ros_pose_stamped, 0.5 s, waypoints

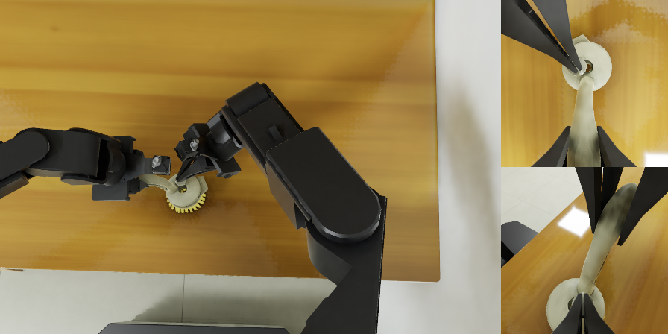R 463 -16 97, -46 70 -55, 84 55 0, 1. L 450 49 125, 4 -36 -93, -100 1 -5, 21. Camera 243 -145 1019, 25 1 -97, 3 -100 0
right_pose: {position: {x: 0.4628, y: -0.0163, z: 0.0972}, orientation: {x: -0.419, y: -0.774, z: -0.225, w: 0.419}}
right_gripper: {position: 0.0014}
left_pose: {position: {x: 0.4502, y: 0.0488, z: 0.1248}, orientation: {x: 0.690, y: -0.700, z: 0.145, w: 0.114}}
left_gripper: {position: 0.0209}

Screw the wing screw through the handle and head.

right_pose: {position: {x: 0.4610, y: -0.0182, z: 0.0966}, orientation: {x: -0.418, y: -0.773, z: -0.225, w: 0.422}}
right_gripper: {position: 0.0000}
left_pose: {position: {x: 0.4504, y: 0.0488, z: 0.1250}, orientation: {x: 0.690, y: -0.700, z: 0.146, w: 0.114}}
left_gripper: {position: 0.0000}
